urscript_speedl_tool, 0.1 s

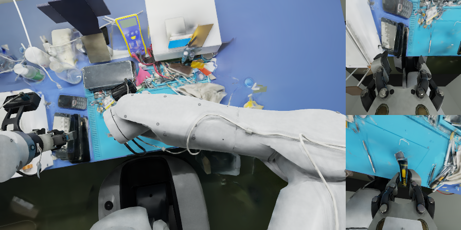R -76 647 13, 0 100 0, 86 0 50, 19. L -314 557 -36, -1 99 10, 98 0 18, 71. Camera 711, 0 100 4, 100 0 0

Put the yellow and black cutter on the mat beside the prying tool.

speedl(in_tool([-0.006, -0.149, 0.035, -0.02, -0.03, 0.23]), a=5) # right
rq_move(255) # right
speedl(in_tool([0.000, 0.000, 0.000, 0.00, 0.00, 0.00]), a=5) # left
rq_move(101) # left
